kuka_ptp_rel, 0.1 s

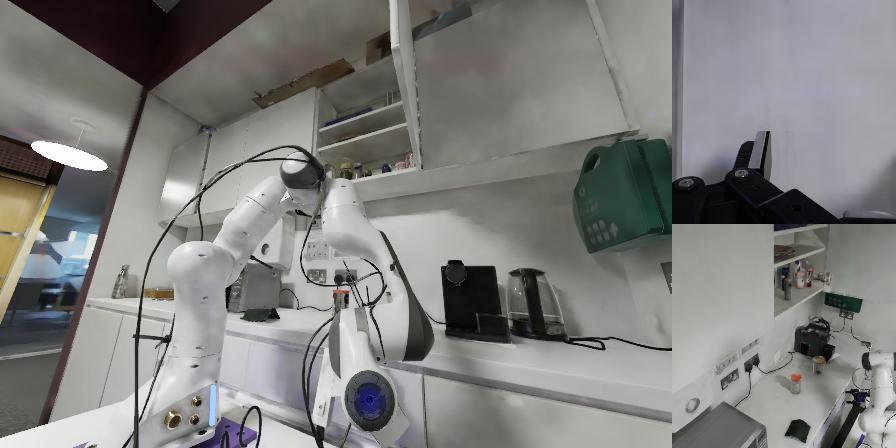R joints -52 33 -27 -138 81 89 -74, 285 -303 308, 88 39 -27, 30 0 96, 88. Camera -363 -576 545, 83 49 26, 50 -87 4

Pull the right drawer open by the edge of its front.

PTP_REL {A1 0.52, A2 0.07, A3 0.15, A4 0.11, A5 0.61, A6 0.15, A7 0.19}
